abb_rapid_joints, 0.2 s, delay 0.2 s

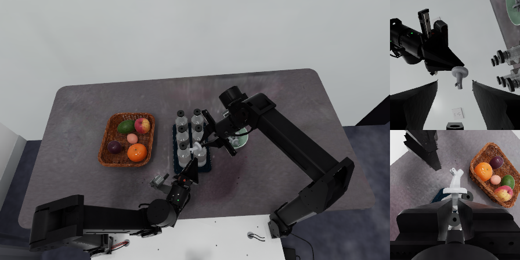R joints 28 89 86 -66 -36 84, 253 -60 250, -6 68 -73, 77 50 40, 7. L joints -80 88 29 71 -52 -59, 189 -24 248, 87 -48 12, 26 25 -93, 52. Camera -93 -15 920, 51 -3 -86, -9 -100 -1
T_ROB_R: MoveAbsJ [27.7,89.1,86.3,-65.7,-36.0,84.2], vmax, fine, tool0;
T_ROB_R: g_MoveTo 7.0;
T_ROB_L: MoveAbsJ [-79.8,87.6,28.9,71.2,-52.4,-59.2], vmax, fine, tool0;
T_ROB_L: g_MoveTo 51.7;

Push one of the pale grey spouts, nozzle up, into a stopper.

T_ROB_R: MoveAbsJ [27.9,85.0,82.6,-63.0,-35.8,92.3], vmax, fine, tool0;
T_ROB_R: g_MoveTo 0.0;
T_ROB_L: g_MoveTo 52.0;
